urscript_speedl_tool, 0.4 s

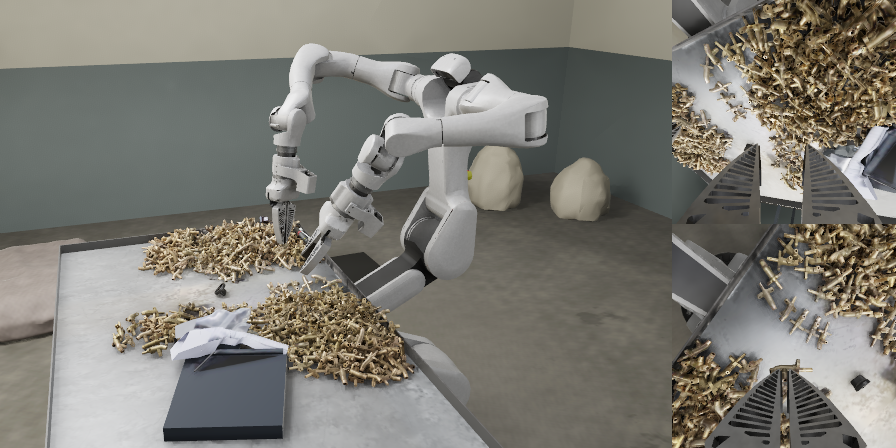R -153 687 1762, -7 99 -11, -56 -13 -82, 7. L -71 636 1483, -52 83 21, 1 25 -97, 56. Camera 804, 0 34 94, 100 0 0

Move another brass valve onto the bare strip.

speedl(in_tool([0.085, 0.218, 0.066, -0.31, -0.03, 0.19]), a=5) # right
rq_move(255) # right
speedl(in_tool([0.000, 0.000, 0.000, 0.00, 0.00, 0.00]), a=5) # left
rq_move(135) # left
